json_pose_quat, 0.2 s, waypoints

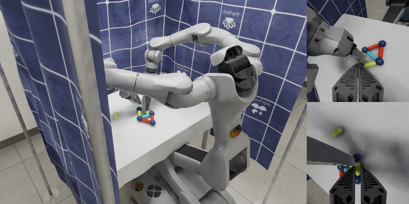R 460 46 26, -13 28 -95, 38 -87 -31, 18. L 495 68 73, -12 -50 -86, -60 73 -34, 0. Camera -465 763 889, 63 -53 -56, -65 -76 0
{"right": {"position": [0.460, 0.046, 0.026], "rotation": [0.153, -0.967, -0.201, 0.035], "gripper": 0.018}, "left": {"position": [0.495, 0.068, 0.073], "rotation": [0.139, 0.292, -0.918, 0.229], "gripper": 0.000}}

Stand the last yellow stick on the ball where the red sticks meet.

{"right": {"gripper": 0.014}, "left": {"position": [0.493, 0.068, 0.065], "rotation": [0.138, 0.290, -0.919, 0.229]}}
